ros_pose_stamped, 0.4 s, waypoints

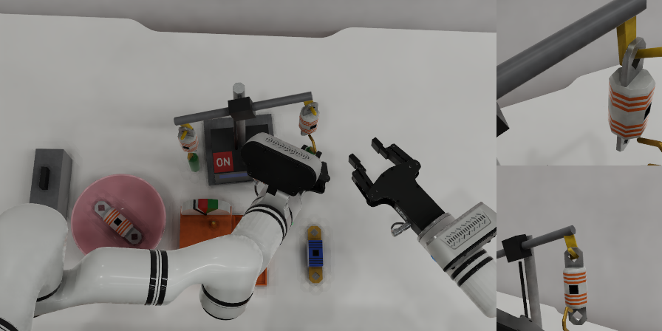R 407 -174 177, 78 60 -18, 61 -80 0, 36. L 419 -92 134, 68 -33 -66, -43 -90 1, 17. Camera 103 -10 1057, 31 1 -95, 3 -100 0
right_pose: {position: {x: 0.4069, y: -0.1741, z: 0.1766}, orientation: {x: -0.727, y: -0.246, z: -0.607, w: 0.205}}
right_gripper: {position: 0.0360}
left_pose: {position: {x: 0.4185, y: -0.0922, z: 0.1343}, orientation: {x: 0.888, y: -0.199, z: 0.403, w: 0.095}}
left_gripper: {position: 0.0169}

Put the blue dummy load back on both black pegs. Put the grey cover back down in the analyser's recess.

right_pose: {position: {x: 0.4069, y: -0.1741, z: 0.1764}, orientation: {x: -0.728, y: -0.245, z: -0.607, w: 0.205}}
right_gripper: {position: 0.0359}
left_pose: {position: {x: 0.4228, y: -0.0917, z: 0.1323}, orientation: {x: 0.887, y: -0.200, z: 0.404, w: 0.093}}
left_gripper: {position: 0.0000}
